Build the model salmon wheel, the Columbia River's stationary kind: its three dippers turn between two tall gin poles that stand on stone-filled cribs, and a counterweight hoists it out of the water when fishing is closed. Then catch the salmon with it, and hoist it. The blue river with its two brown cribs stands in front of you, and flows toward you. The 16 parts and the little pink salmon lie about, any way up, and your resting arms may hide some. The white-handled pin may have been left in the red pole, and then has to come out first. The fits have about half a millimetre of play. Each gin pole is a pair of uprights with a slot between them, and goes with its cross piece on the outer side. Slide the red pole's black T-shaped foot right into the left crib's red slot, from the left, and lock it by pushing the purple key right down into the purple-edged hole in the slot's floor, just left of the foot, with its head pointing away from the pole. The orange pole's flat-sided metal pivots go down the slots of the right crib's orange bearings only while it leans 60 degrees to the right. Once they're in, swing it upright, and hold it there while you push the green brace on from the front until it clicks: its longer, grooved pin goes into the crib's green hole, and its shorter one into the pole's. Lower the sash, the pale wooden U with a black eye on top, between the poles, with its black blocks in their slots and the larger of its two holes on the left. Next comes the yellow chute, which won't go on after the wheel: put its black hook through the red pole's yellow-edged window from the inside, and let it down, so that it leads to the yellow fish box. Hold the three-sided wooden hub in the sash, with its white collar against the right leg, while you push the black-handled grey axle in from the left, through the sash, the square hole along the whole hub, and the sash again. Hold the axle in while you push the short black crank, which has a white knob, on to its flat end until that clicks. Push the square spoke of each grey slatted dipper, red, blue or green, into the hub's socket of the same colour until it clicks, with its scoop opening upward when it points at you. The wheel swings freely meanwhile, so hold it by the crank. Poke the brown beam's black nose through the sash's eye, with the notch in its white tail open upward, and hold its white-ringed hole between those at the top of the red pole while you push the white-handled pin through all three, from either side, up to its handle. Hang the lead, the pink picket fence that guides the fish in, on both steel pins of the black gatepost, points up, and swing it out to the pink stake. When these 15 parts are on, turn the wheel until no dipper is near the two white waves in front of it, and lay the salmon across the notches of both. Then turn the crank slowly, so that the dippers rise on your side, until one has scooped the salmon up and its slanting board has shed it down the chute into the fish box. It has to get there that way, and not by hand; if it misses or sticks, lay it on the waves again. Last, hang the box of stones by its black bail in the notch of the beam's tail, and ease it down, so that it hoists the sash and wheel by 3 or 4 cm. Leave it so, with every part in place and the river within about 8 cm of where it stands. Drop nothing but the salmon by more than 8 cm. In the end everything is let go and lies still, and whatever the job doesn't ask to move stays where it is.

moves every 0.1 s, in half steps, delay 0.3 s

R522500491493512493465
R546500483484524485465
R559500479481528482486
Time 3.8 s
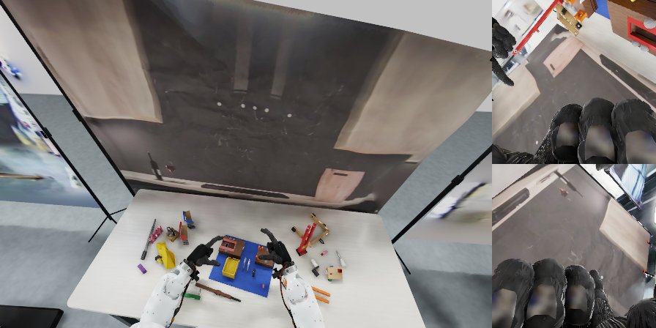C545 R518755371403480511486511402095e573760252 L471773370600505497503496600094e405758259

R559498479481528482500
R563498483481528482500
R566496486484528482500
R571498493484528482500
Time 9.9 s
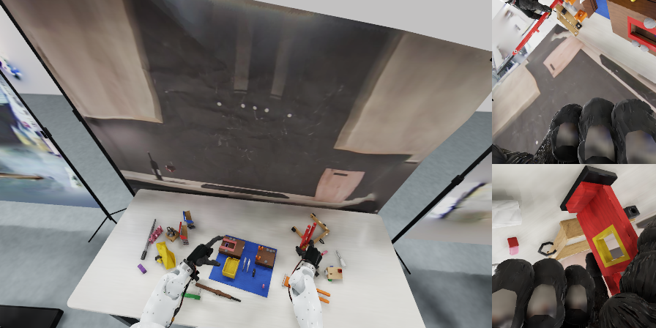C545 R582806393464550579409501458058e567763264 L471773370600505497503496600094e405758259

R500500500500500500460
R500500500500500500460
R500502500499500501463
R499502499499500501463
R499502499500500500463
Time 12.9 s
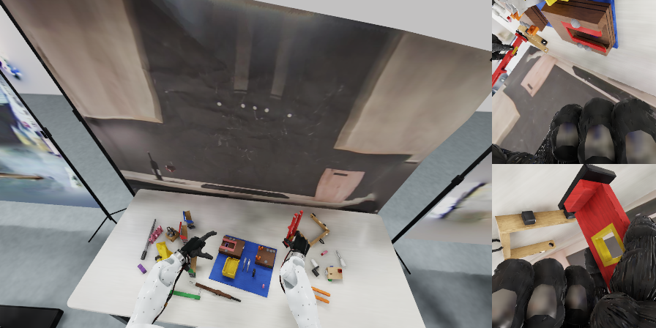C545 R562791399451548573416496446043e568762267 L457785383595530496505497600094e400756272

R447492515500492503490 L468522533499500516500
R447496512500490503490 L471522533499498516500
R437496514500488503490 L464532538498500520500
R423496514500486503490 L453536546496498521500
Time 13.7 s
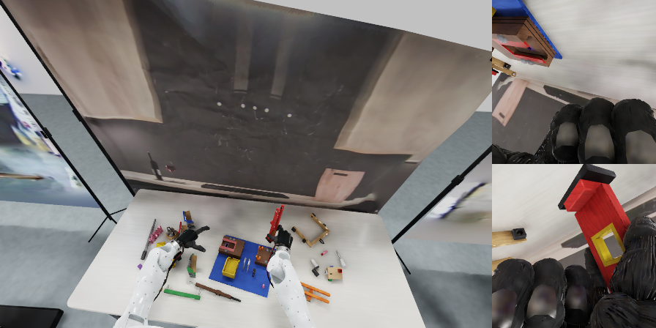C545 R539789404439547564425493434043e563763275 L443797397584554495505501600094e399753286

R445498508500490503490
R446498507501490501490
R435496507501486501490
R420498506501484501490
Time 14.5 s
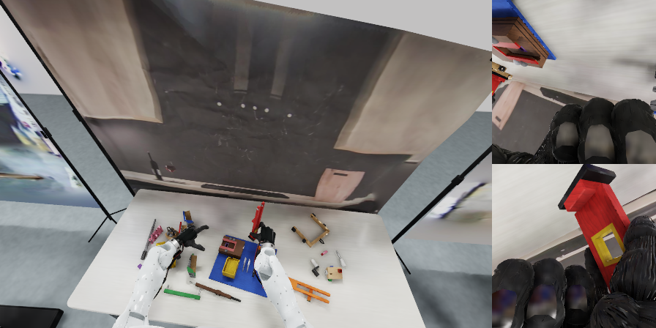C545 R515789407429545554437492423043e556763281 L442797398583555496505501600094e399753287

R443496501500490500490
R446496501501488499490
R436498500501486499490
R421498496501482499490
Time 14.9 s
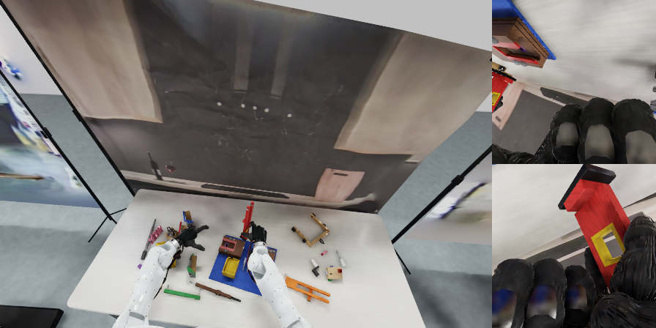C545 R503789408424545548444493418043e553762284 L442797398583555496505501600094e399753287

R443496498503488500490
R446496496503488497490
R435498493503486497490
R419496492503482497490
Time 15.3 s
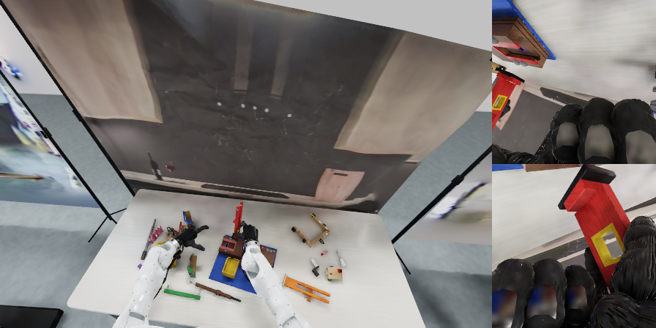C545 R491789407421545541452494413043e550762287 L442797398583555496505501600094e399753287

R445496494501488499490
R448498494503486497490
R436502492504484496490
R428502489503482494490
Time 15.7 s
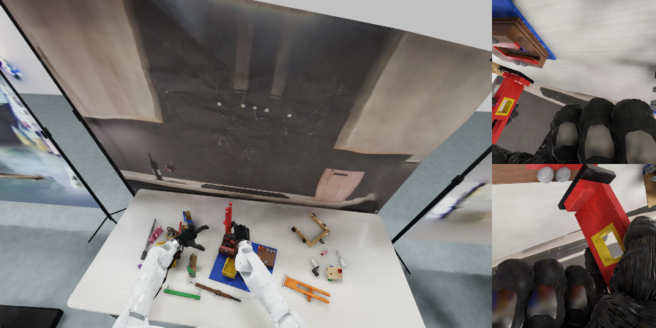C545 R479789406418546534460496409043e546761290 L442797398583555496505501600094e399753287

R445498491503486497490
R466512495501492499490
R479526496501496499490
R482528496
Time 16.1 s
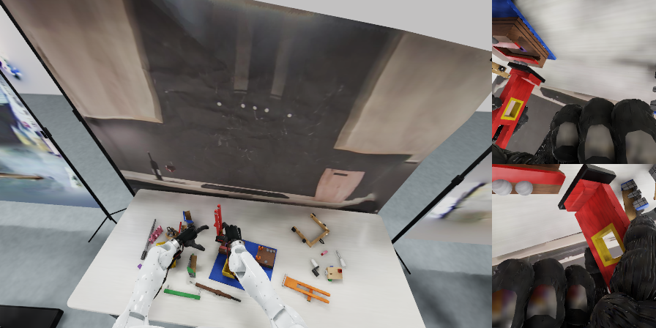C545 R468789404416548526469499405043e543759293 L442797398583555496505501600094e399753287

R483522498501496499490
R484514499
R490512499
R490510499
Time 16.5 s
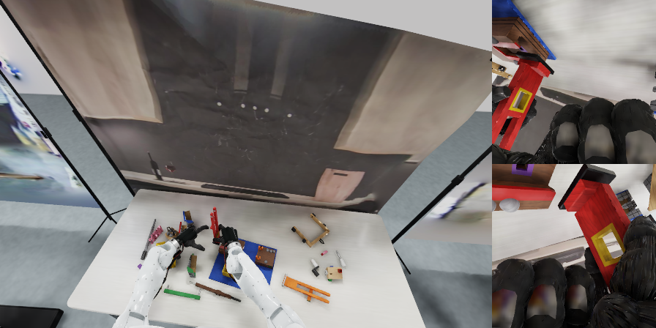C545 R464794403416549524472500404043e540759294 L442797398583555496505501600094e399753287

R487512499500496500490
R487512499
R492508500
R493502499
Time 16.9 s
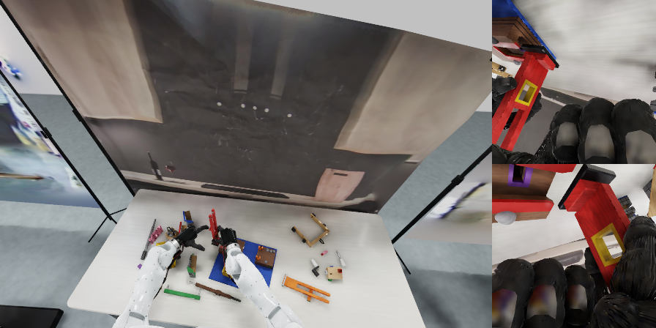C545 R463797403416549523473500404043e538758295 L442797398583555496505501600094e399753287

R494498500
R494496500
R496496499
R497496500
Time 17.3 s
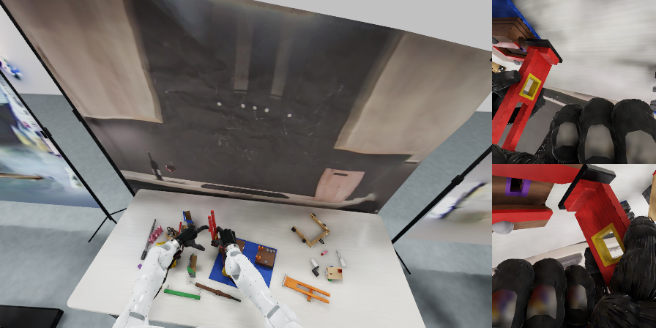C545 R462799403416549522474500403043e537758295 L442797398583555496505501600094e399753287

R497496500
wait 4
R503500500
R508502500
R511504500
R513504498500500497490
R514504497
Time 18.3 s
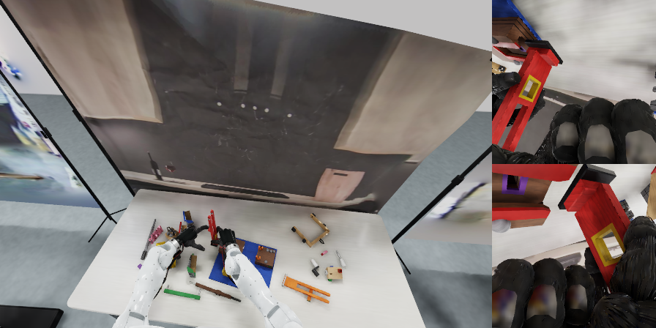C545 R462798403416549522475500403043e538758295 L442797398583555496505501600094e399753287

R513502498
R513504495
R515504495
R513504495
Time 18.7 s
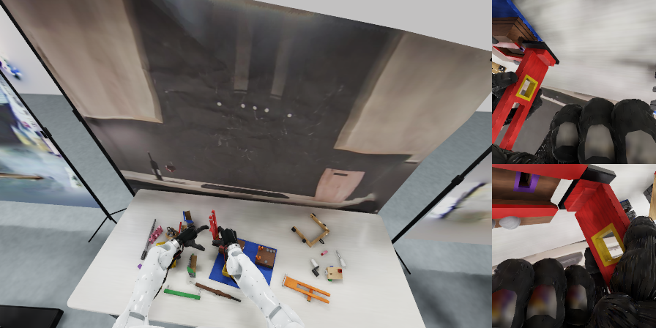C545 R464798403416550522475501403043e539758295 L442797398583555496505501600094e399753287

R514504497
R514502497
R513502498
R507500498
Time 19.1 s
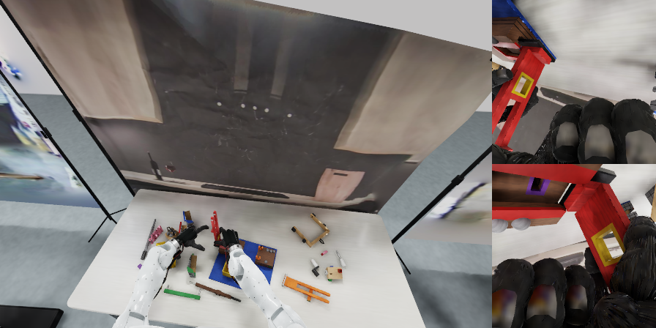C545 R466799402416550522475501403043e541759294 L442797398583555496505501600094e399753287

R506500500
R500500500
hold
hold
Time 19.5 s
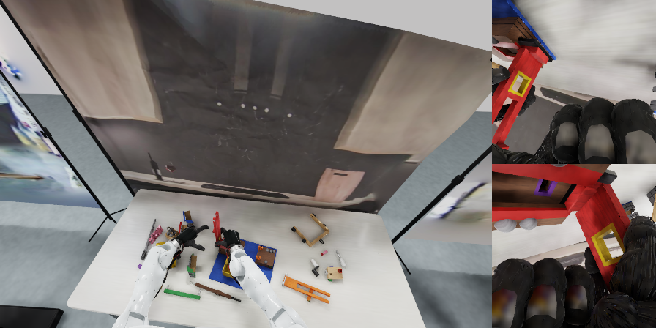C545 R467799402416550522475501403043e542759293 L442797398583555496505501600094e399753287

hold
R503500500500500497490
R504502501497500494490
hold
R500500500500500500490
hold
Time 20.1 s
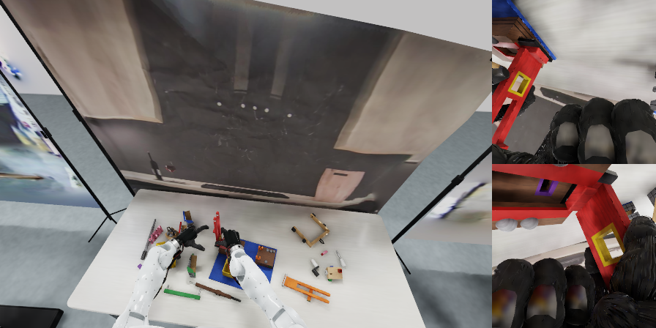C545 R467799402417551522475501403043e542759293 L442797398583555496505501600094e399753287

hold
hold
hold
R494500503500498497490
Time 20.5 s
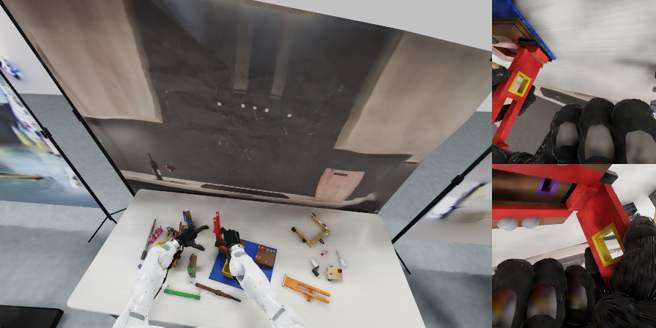C545 R468799402417552522475500403043e542759293 L442797398583555496505501600094e399753287

R489500503498498496490
R490500502
R496500502
hold
hold
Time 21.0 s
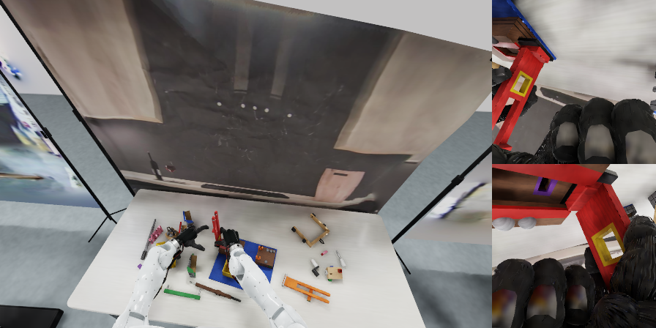C545 R466799402418553521476500403042e542759294 L442797398583555496505501600094e399753287

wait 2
R504498498
R511500497
R513502495
R500500500
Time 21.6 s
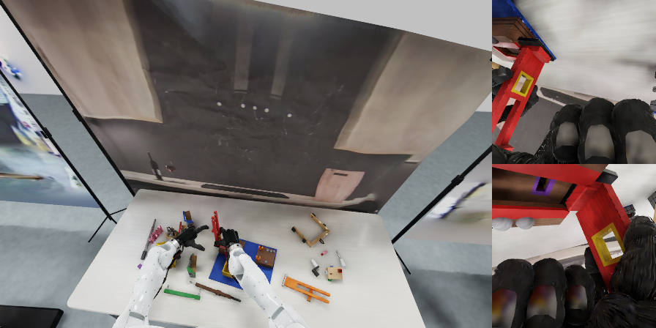C545 R466799402418553521476500403042e542759294 L442797398583555496505501600094e399753287

R500500500
hold
hold
hold
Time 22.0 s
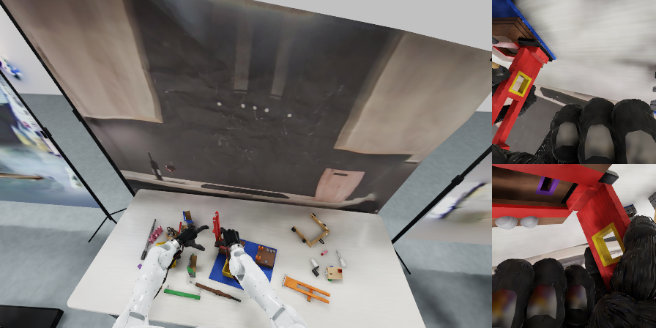C545 R467799402418553521476500403042e543759294 L442797398583555496505501600094e399753287

hold
R497502503
R493502504500500497490
R492500503
R493500502
hold
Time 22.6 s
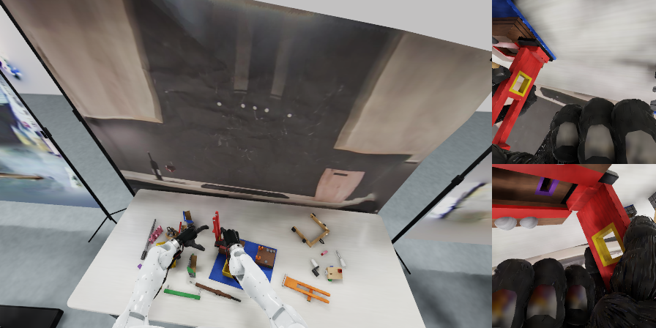C545 R467799402418553521476500403042e542759294 L442797398583555496505501600094e399753287

hold
hold
hold
hold
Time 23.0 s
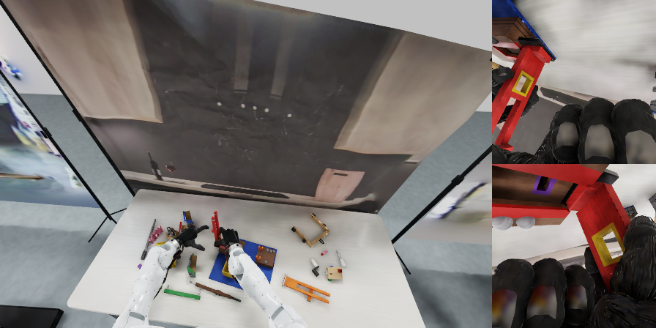C545 R466799402418554521476500403042e542758295 L442797398583555496505501600094e399753287

hold
R504498498
R510496498
R514498497
R517502497
R500500500
R500500500
hold
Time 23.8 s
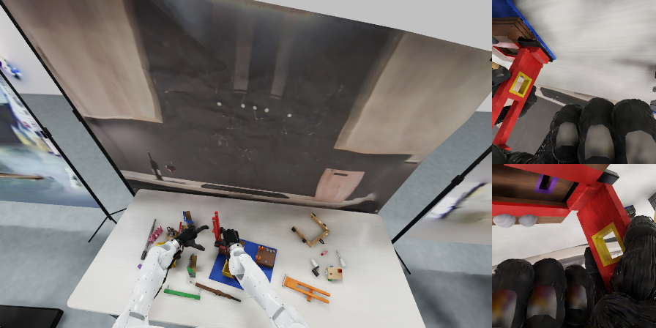C545 R467799402418554520476501403042e542759294 L442797398583555496505501600094e399753287

hold
hold
hold
R499502501
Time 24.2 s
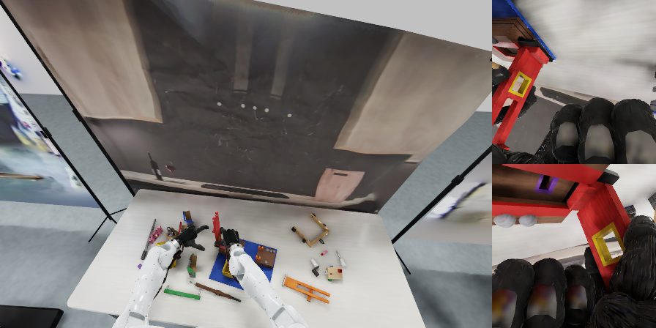C545 R467799402418554521476501403042e542759294 L442797398583555496505501600094e399753287

R493502504
R487502505500500497490
R483498506
R489498503
R494498503
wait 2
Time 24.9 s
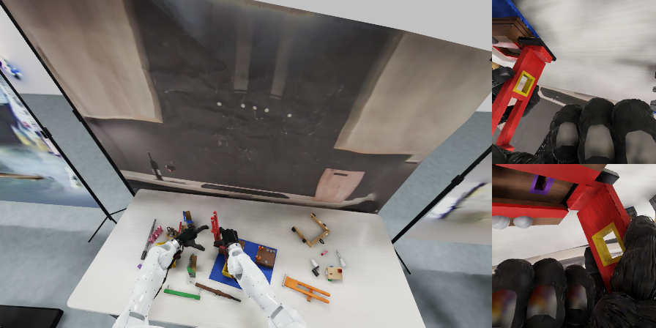C545 R465799402419555521476501403042e541758295 L442797398583555496505501600094e399753287

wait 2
R503498497
R508498494
R510502493
R514506494
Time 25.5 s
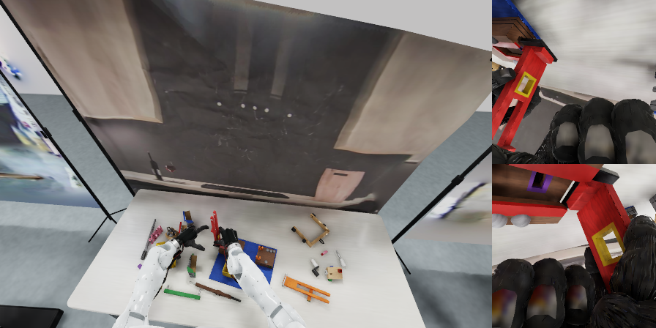C545 R465799403419555521476501403042e541758295 L442797398583555496505501600094e399753287

R515504495
R515502495
R510502498
R500500500
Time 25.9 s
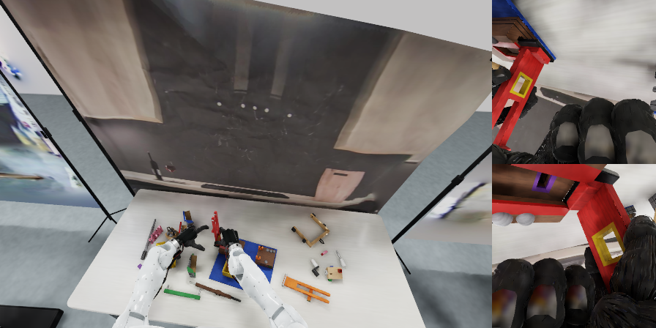C545 R467799402419555521476501403042e542759295 L442797398583555496505501600094e399753287

hold
hold
hold
hold
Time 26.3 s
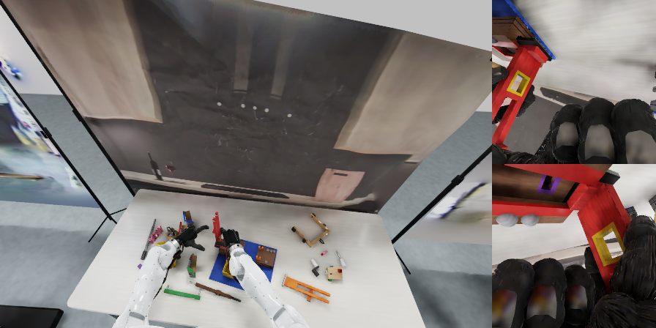C545 R467799401419555520476501403042e543759294 L442797398583555496505501600094e399753287

R496500502
R492500503
R487500505
R487500505
R492500503
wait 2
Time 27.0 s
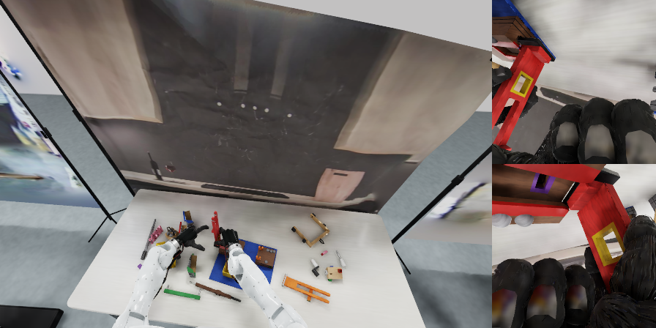C545 R466799402419555521476501403042e542758295 L442797398583555496505501600094e399753287

hold
R504500498
R510502496
R511502497
R513506495
R518506495
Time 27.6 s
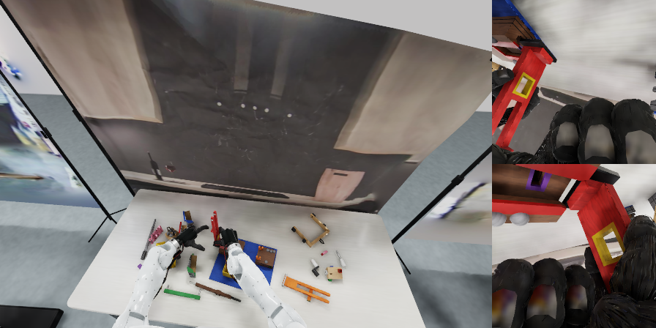C545 R465798402419555521476501403042e541758295 L442797398583555496505501600094e399753287

R518506495
R500500500
R500500500
hold
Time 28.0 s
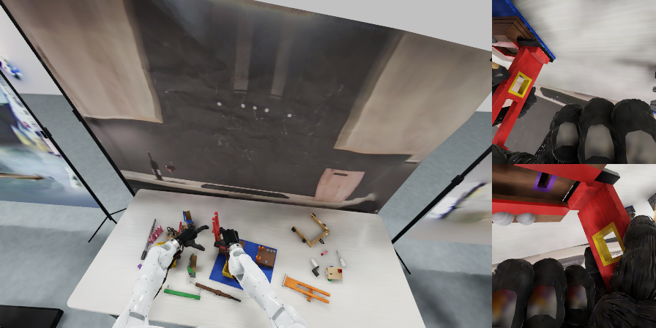C545 R467798401419555520476501403042e543759294 L442797398583555496505501600094e399753287

R504502498
hold
R499502501
R492502503
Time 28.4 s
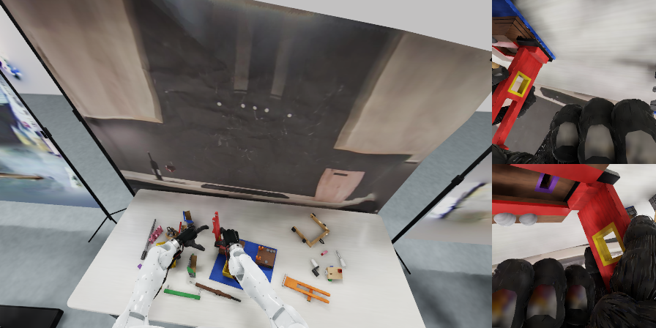C545 R467799401419555521476501403042e543759294 L442797398583555496505501600094e399753287

R487502505
R485500505500500497490
R489500503
R494498500
hold
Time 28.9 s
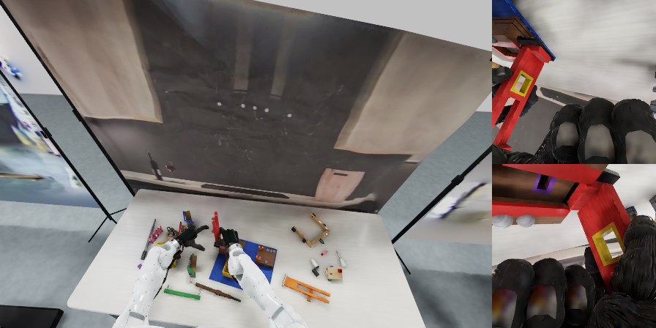C545 R466799402419555521476501403042e542758295 L442797398583555496505501600094e399753287

hold
hold
hold
R501500499
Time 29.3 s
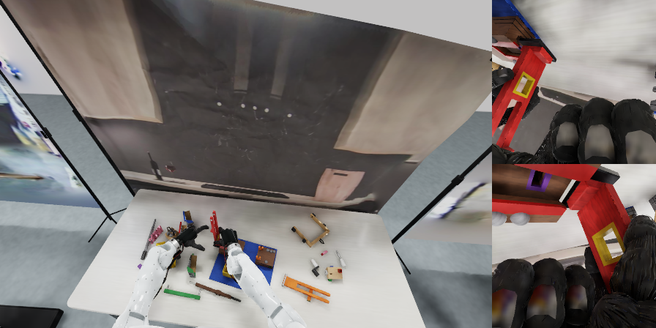C545 R465799402420556521476501403042e541758295 L442797398583555496505501600094e399753287

R506498497500500503490
R513498495
R515502495
R500500500
R500500500
hold
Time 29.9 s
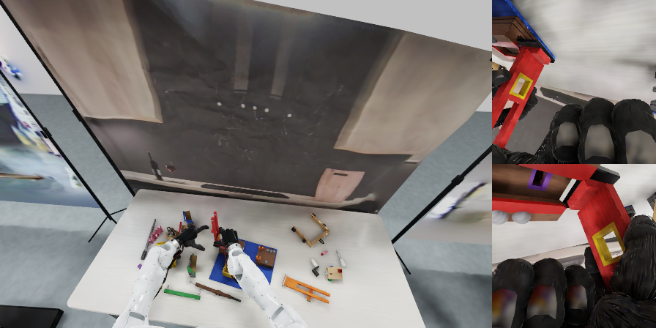C545 R466798401419555521476501403042e542759295 L442797398583555496505501600094e399753287

hold
hold
hold
R497502503
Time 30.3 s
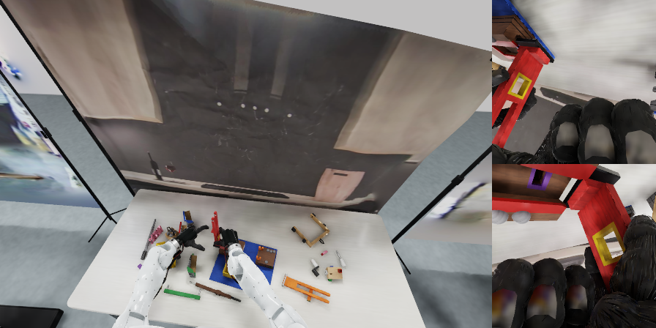C545 R466798401419555521476501403042e542759294 L442797398583555496505501600094e399753287

R492502503
R486502506
R483500506501498499490
R483500506
R482498505500500497490
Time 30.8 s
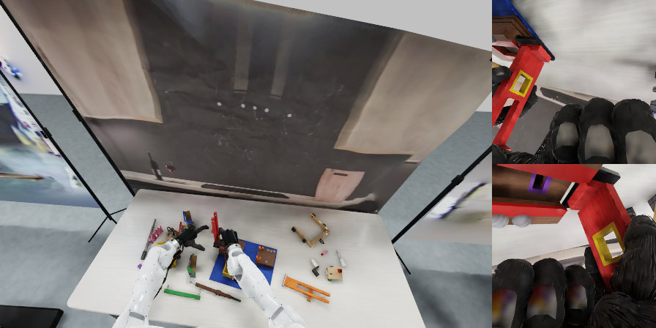C545 R465799401419555521475501403042e541758295 L442797398583555496505501600094e399753287

R487498502
R492498500
hold
hold
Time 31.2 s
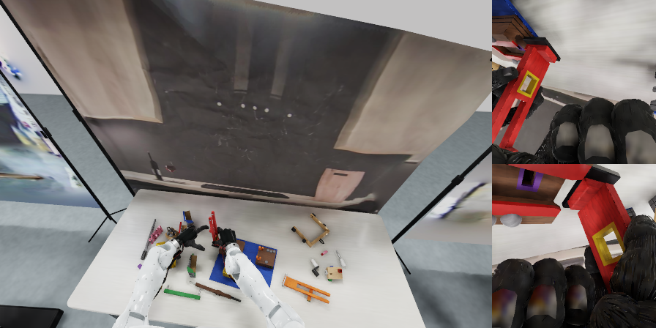C545 R463799403420557521475501403042e539758296 L442797398583555496505501600094e399753287

R496496502
R496496502
hold
hold
hold
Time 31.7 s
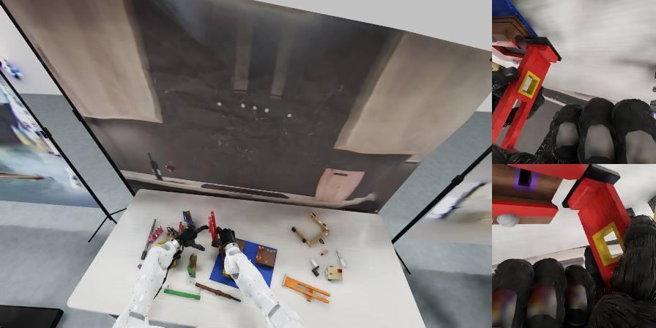C545 R462799403420557521475501403042e539757296 L442797398583555496505501600094e399753287

R503502497
R508504494
R515504493
R518504493
R513502495
R513502495
R515502495
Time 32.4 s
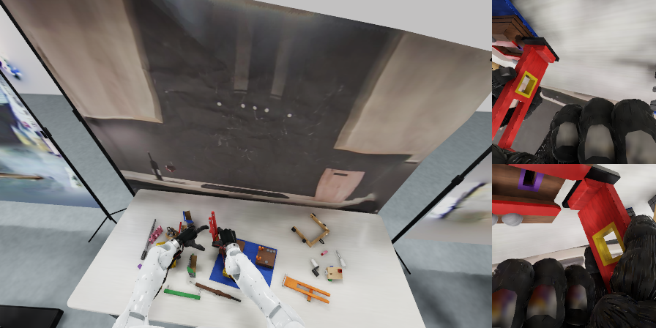C545 R464799402420557521475501403042e540758295 L442797398583555496505501600094e399753287

R514504497
R514504497
R515502495
R515502495
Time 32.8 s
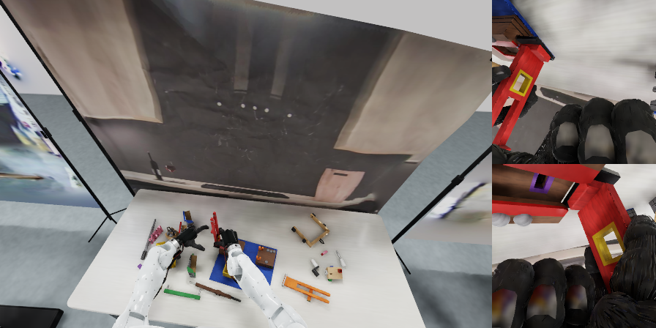C545 R466799401420557521476502403042e542759294 L442797398583555496505501600094e399753287

R510502498
R506504500
R500500500
hold
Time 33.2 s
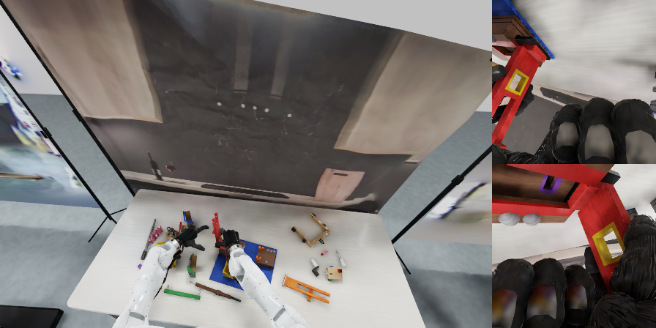C545 R468799401420557521476502403042e544759294 L442797398583555496505501600094e399753287

hold
hold
R507500498
R513500498
R500500500
R500500500
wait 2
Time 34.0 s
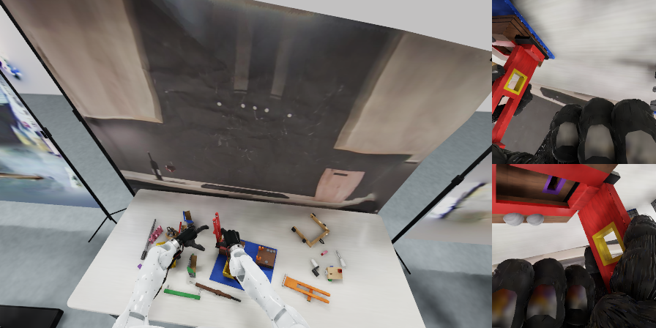C545 R468799400420557521476501403042e544759293 L442797398583555496505501600094e399753287

hold
R508502500
R513502498
R513502498
R513502498
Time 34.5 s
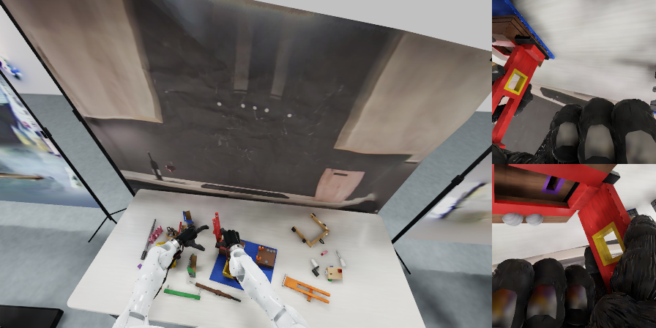C545 R468799400420557521476501403042e544759293 L442797398583555496505501600094e399753287

R516502498
R516502498
R517502497
R517502497
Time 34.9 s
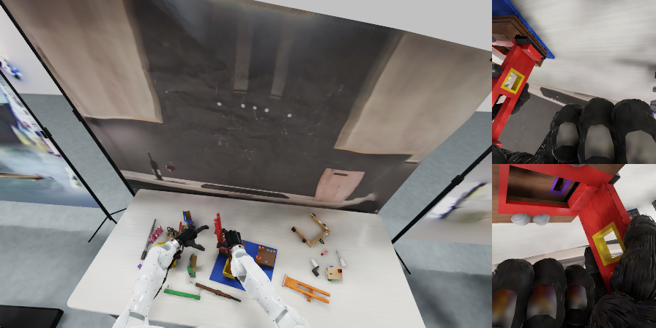C545 R470799400420557521476501403042e546760292 L442797398583555496505501600094e399753287

R516502498
R500500500
R500500500
hold
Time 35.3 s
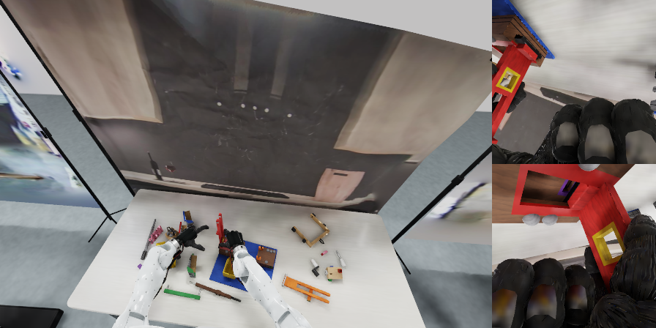C545 R472799399420557521476501403042e547760291 L442797398583555496505501600094e399753287

hold
hold
R507500498
R511500497
